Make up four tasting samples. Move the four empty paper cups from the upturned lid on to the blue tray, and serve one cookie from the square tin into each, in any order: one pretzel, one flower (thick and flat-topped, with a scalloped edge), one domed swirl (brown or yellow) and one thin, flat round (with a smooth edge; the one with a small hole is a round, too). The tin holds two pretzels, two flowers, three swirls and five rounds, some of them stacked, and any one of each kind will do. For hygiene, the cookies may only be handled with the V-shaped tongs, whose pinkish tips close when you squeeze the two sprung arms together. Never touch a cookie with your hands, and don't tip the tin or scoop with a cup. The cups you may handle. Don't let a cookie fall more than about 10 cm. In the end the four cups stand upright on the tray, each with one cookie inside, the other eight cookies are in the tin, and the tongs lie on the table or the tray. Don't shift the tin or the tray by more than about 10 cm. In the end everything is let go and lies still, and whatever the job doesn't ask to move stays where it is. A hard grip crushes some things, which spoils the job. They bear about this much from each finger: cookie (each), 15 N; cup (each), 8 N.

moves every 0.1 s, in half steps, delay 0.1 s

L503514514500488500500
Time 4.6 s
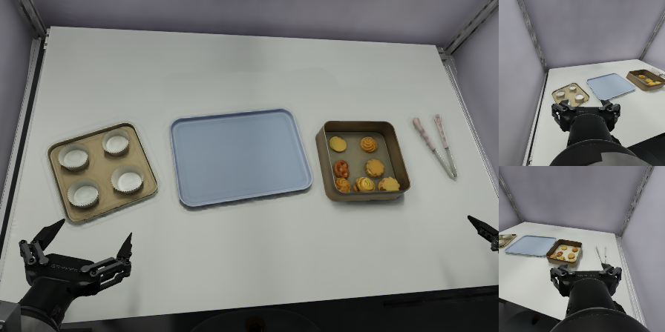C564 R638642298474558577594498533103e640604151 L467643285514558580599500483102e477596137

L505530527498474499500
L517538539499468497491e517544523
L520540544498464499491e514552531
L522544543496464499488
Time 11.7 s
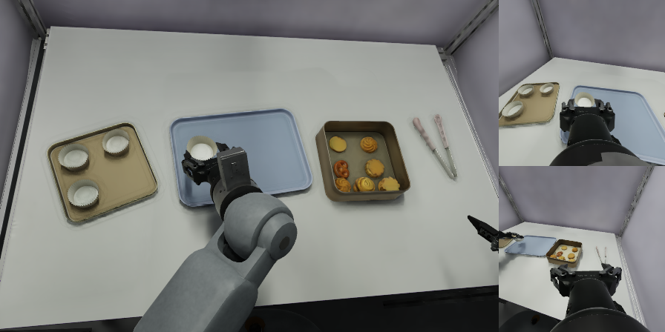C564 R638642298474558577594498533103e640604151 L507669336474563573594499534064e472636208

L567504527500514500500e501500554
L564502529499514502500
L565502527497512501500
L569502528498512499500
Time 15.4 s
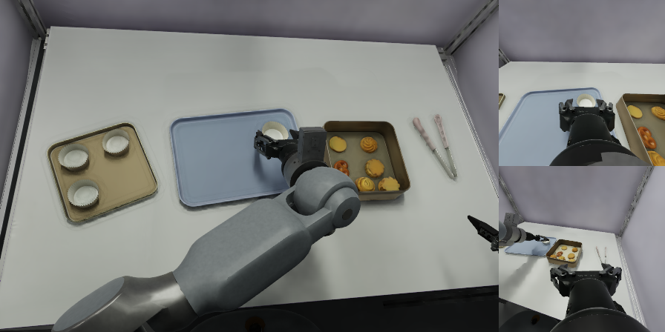C564 R638642298474558577594498533103e640604151 L544671350489563577599500514076e475632240

L461472468500486500500
L447486469501488498500
L436500465500488500500
L435498467500486500500e481510448
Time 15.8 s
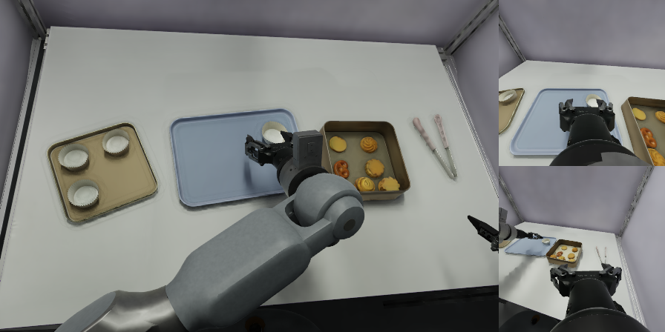C564 R638642298474558577594498533103e640604151 L536668344483563576598500522076e474633235

L440498467500488500500e490512441
L439500464500488500500
L436498465500488500500
L435498467500486500500
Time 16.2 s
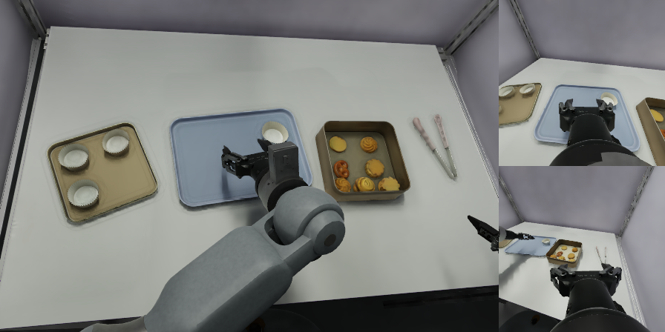C564 R638642298474558577594498533103e640604151 L523668337477563574595500530076e470634225

L435500467500486500500e494506436
L437500468501488498500e502508428
L441504465501488498500
L435498467502488501500
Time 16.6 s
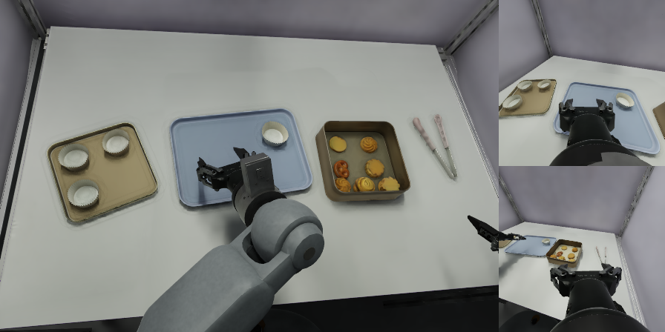C564 R638642298474558577594498533103e640604151 L508668330469563571592500540076e467634212

L436500465500488500500e496498443
L435498467500486500500e504500438
L441502465501486498500
L437500468500488500500
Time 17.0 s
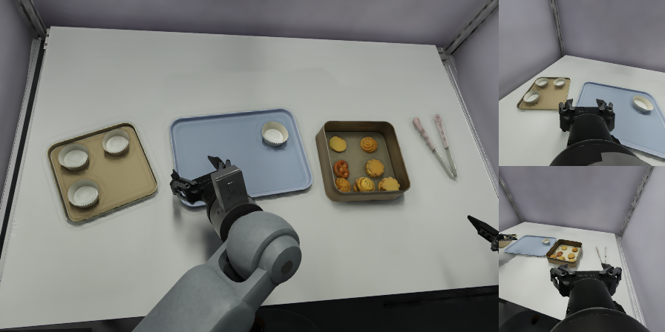C564 R638642298474558577594498533103e640604151 L497669324464563569588500547076e465633203

L435500467500488500500e502494443
L437498468500486500500e514496439
L439502464501486498500
L435498467500488500500
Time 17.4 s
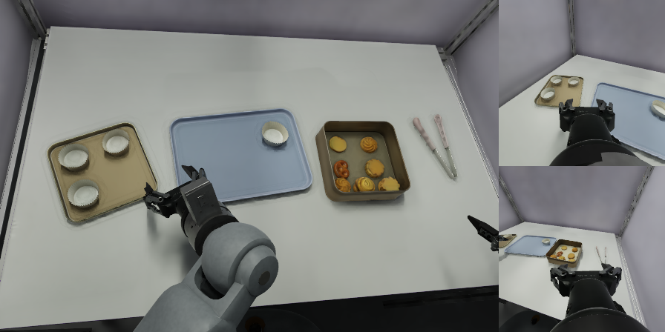C564 R638642298474558577594498533103e640604151 L484669317458563565584500555076e464631192

L435500467500488500500e506488449
L437500468500486500500e519492445
L439504464500486500500
L439500468500488500500
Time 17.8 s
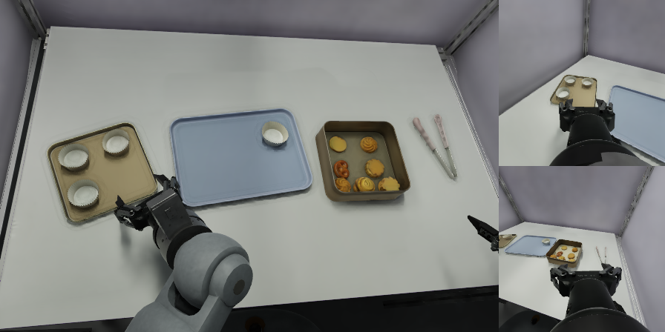C564 R638642298474558577594498533103e640604151 L471669310452563561579500562076e464629183

L463500480500494500500e512494468
L468498484500494500500e522498470
L469504480501492498500
L468500484500492500500
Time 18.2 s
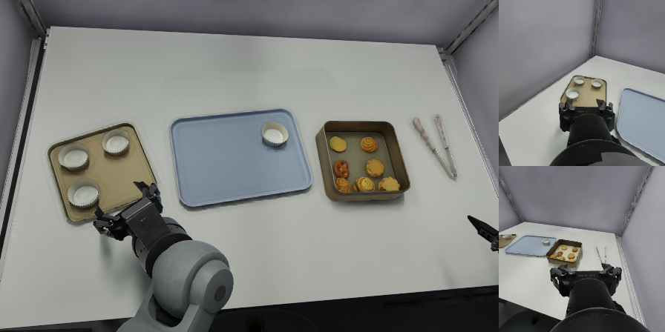C564 R638642298474558577594498533103e640604151 L461669305448563558574500567076e465627177

L475500486
L476498489500496500500
L478500490e517500483
L486500492500496500500e523504485
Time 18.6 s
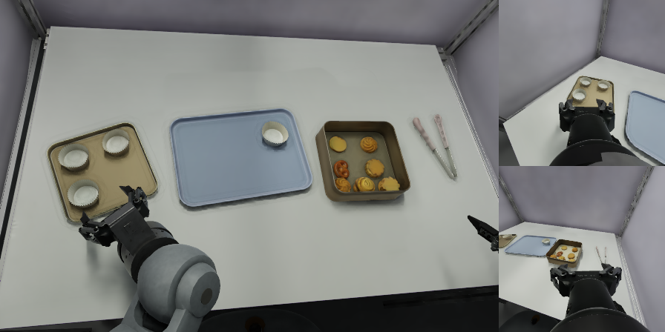C564 R638642298474558577594498533103e640604151 L456669303447563557573500568076e465626174

L492502493
L491500495
L489500494
L489500494500498500500
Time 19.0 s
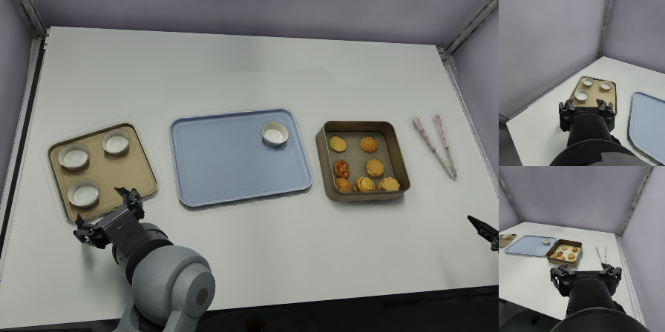C564 R638642298474558577594498533103e640604151 L455669302446563556572500569076e467626172

L489500494e511502493
L491500496500496500500e513502494
L495502496
hold
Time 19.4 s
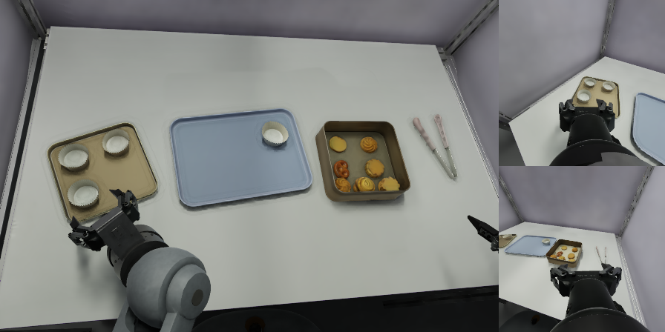C564 R638642298474558577594498533103e640604151 L453669301445563555571500571076e468626172

hold
hold
L489516511500500500495
L476532523500500500495
L465540531500500500495
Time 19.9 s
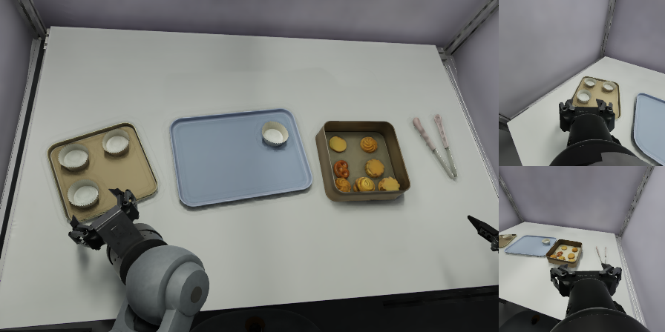C564 R638642298474558577594498533103e640604151 L452671303446563555571500571074e468626173

L462540533500500500495
L476524519
L482518513499498502495
L483518517
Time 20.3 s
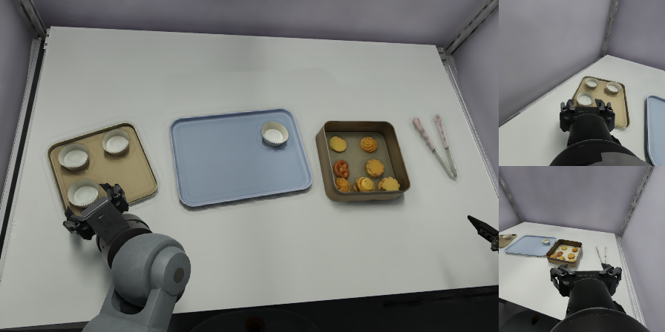C564 R638642298474558577594498533103e640604151 L446678308445563555571500571067e466627177

L489514513500500500495
L495506502500500500495
L499500502500500500495
L497498501500500500495
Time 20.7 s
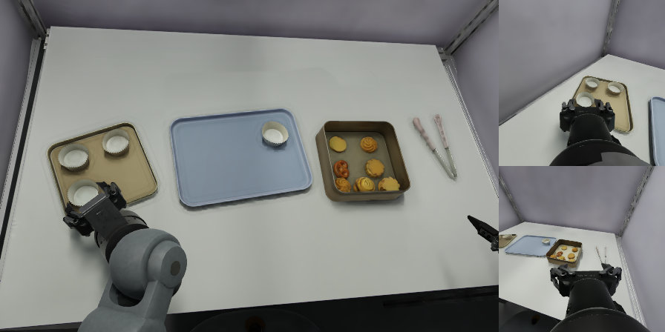C564 R638642298474558577594498533103e640604151 L445679309445563555570500571061e466628178

L497498501500500500495
L498498499500500500495
L500500500500502500495
hold
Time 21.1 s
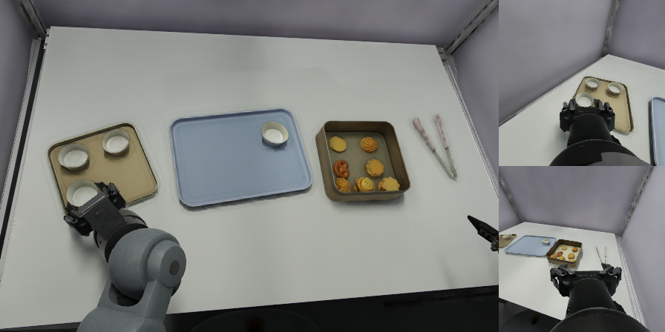C564 R638642298474558577594498533103e640604151 L445679309446563555571499571058e466628178

hold
L500480500500500500508
L500458500
L501450503
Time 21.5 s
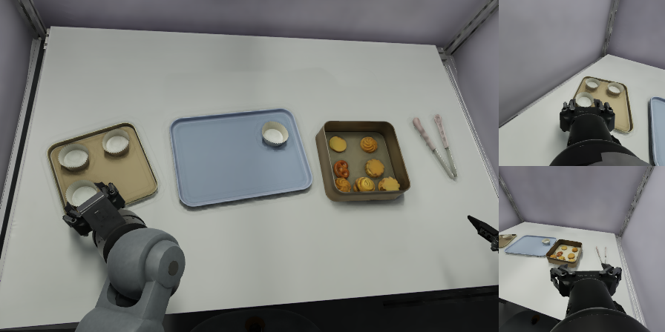C564 R638642298474558577594498533103e640604151 L445676309446564554571500571058e465627178

L500454504
L500474504
L499488504e488496504
Le489496502
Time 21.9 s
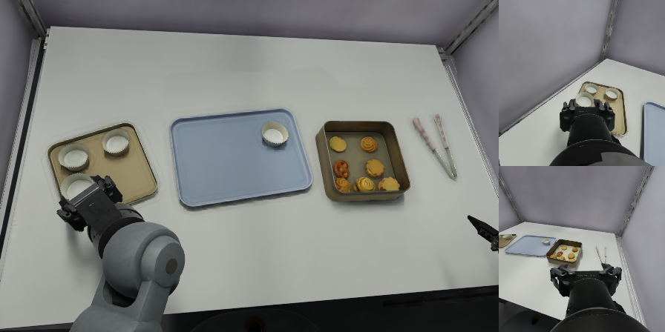C564 R638642298474558577594498533103e640604151 L445671309446564555571500571058e465627178

hold
hold
hold
L520498510
L540498519500504500500
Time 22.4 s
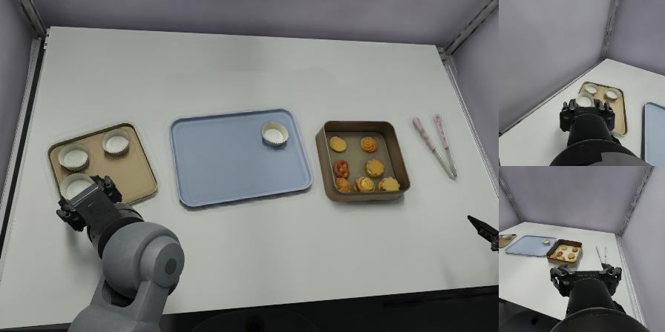C564 R638642298474558577594498533103e640604151 L445670310445563555571500571058e464627179

L557500526500508500500
L560502527500508500500
L564504529500508500500
L563502530500508500500
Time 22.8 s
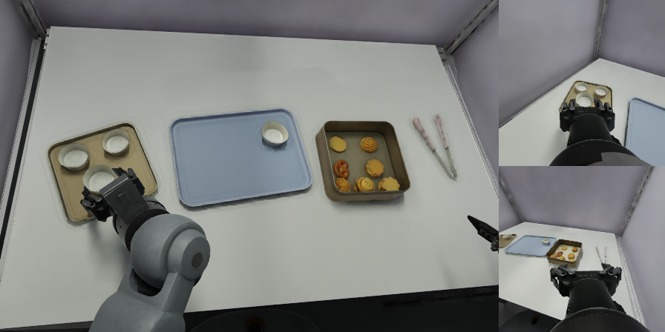C564 R638642298474558577594498533103e640604151 L458670316448563558574499567058e467631185

L561502530498508499500
L561502530500508500500
L562502528500508500500
L563504526498508499500
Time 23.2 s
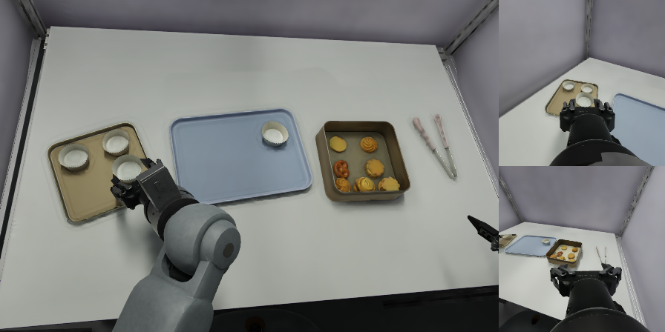C564 R638642298474558577594498533103e640604151 L468669321451563561578499563058e471634191

L561502530500508500500
L561502530500508500500
L562504528498508499500
L561502530500508500500
